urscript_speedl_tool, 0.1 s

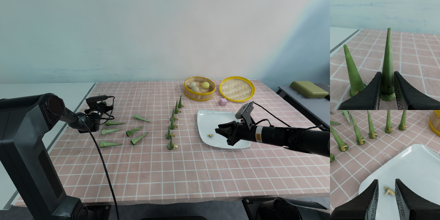R 243 414 280, -56 60 57, 71 1 70, 23. L -378 463 494, -20 27 94, 98 -1 21, 17. Camera 515, 0 72 69, 100 0 0

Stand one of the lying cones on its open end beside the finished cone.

speedl(in_tool([0.000, 0.000, 0.000, 0.00, 0.00, 0.00]), a=5) # right
rq_move(195) # right
speedl(in_tool([-0.007, 0.002, 0.004, 0.00, 0.00, 0.00]), a=5) # left
rq_move(255) # left
